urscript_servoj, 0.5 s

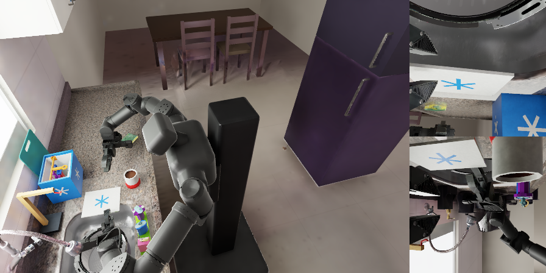R joints -63 -65 92 -62 75 -56 -80, 394 -270 130, 17 99 0, 0 0 100, 30. L joints 101 141 61 -95 150 14 -13, 403 -54 12, 15 -89 -43, 6 -42 90, 40. Camera 96 690 1164, -19 -70 -69, -96 26 0
servoj([-1.0927, -1.1338, 1.6007, -1.0781, 1.3028, -0.9757, -1.3950]) # right
rq_move(183) # right
servoj([1.7700, 2.4561, 1.0570, -1.6587, 2.6179, 0.2371, -0.2223]) # left
rq_move(160) # left

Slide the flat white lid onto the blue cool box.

rq_move(185) # right
servoj([1.7808, 2.4883, 1.0638, -1.6471, 2.6274, 0.2210, -0.2130]) # left
rq_move(162) # left
